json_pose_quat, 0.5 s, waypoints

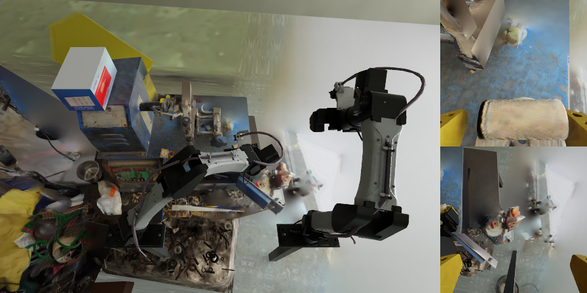R 277 -345 572, 46 4 -89, 3 -100 -3, 93. L 340 -74 311, 78 22 -59, 24 -97 -5, 79. Camera -163 -9 1193, 50 1 -86, 0 -100 -1
{"right": {"position": [0.277, -0.345, 0.572], "rotation": [0.017, -0.972, -0.010, -0.235], "gripper": 0.093}, "left": {"position": [0.340, -0.074, 0.311], "rotation": [0.075, -0.887, -0.096, -0.445], "gripper": 0.079}}

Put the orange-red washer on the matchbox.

{"right": {"gripper": 0.094}, "left": {"position": [0.239, -0.031, 0.353], "rotation": [0.036, -0.890, -0.050, -0.452], "gripper": 0.068}}
